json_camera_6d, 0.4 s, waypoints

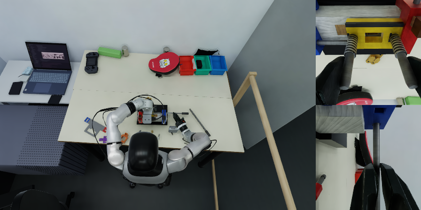R 105 60 1160, -49 -77 40, 2 -47 -88, 8. L -61 36 1105, -2 23 97, -100 -2 -2, 70. Camera 1126, 2 -48 -88
{"right": {"position": [0.105, 0.060, 1.160], "rotation": [-0.870, 0.429, -0.244, 0.016, -0.469, -0.883], "gripper": 0.008}, "left": {"position": [-0.061, 0.036, 1.105], "rotation": [-0.019, 0.973, -0.229, -1.000, -0.024, -0.019], "gripper": 0.070}}

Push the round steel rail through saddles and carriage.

{"right": {"position": [0.095, 0.060, 1.159], "rotation": [-0.865, 0.438, -0.245, 0.016, -0.463, -0.886], "gripper": 0.000}, "left": {"position": [-0.061, 0.036, 1.105], "rotation": [-0.019, 0.973, -0.229, -1.000, -0.024, -0.019], "gripper": 0.029}}
